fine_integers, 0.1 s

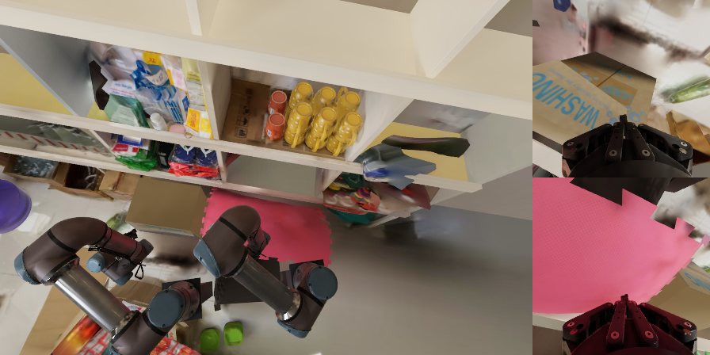R 317 83 539, 57 2 -82, -11 99 -5, 0. L 378 598 427, 58 -20 -79, -4 96 -27, 0. Camera 76 -3 1923, 34 -12 -93, -14 -99 7
31717,8306,53859,-1564,25240,-197,0,37771,59825,42746,-1660,25078,-3341,34

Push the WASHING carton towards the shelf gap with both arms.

31392,9575,51765,-1679,25158,-295,0,37887,60016,40266,-1679,25002,-3449,31
